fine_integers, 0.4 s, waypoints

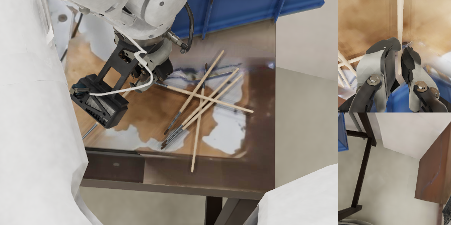R 455 -237 298, 81 13 -57, 17 -99 1, 120. L 396 218 35, 2 -2 -100, 59 81 -1, 2. Camera -16 200 845, 40 -3 -92, 7 -100 6
45534,-23681,29761,-27176,-2373,-14172,12020,39641,21822,3493,9681,29651,-230,240

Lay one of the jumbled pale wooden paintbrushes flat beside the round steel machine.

45534,-23682,29761,-27176,-2373,-14172,12020,40110,25774,3151,6599,30483,-129,0
